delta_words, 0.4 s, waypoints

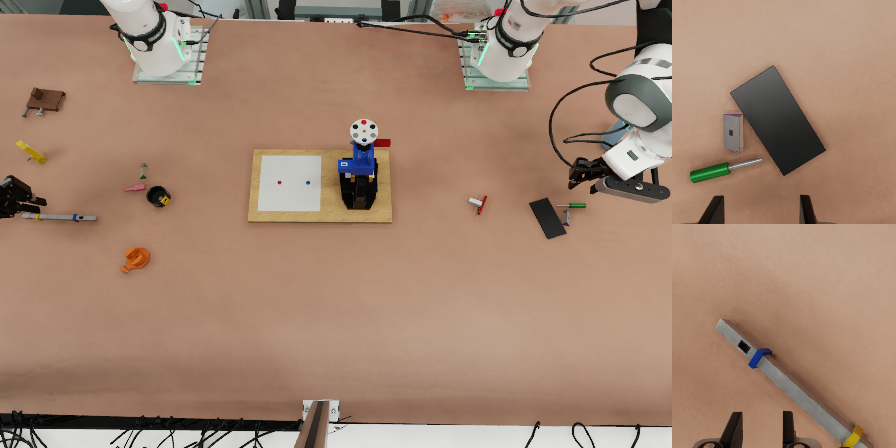R -758 860 341, 44 89 11, -75 43 -50, 28. L 602 803 368, -1 100 0, -97 -1 26, 50. Camera 936, 0 95 32, 100 0 0

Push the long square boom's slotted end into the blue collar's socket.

R left 1 down 7 near 10 tipnear 13 ccw 16 tipright 8 open 1 L right 0 close 1
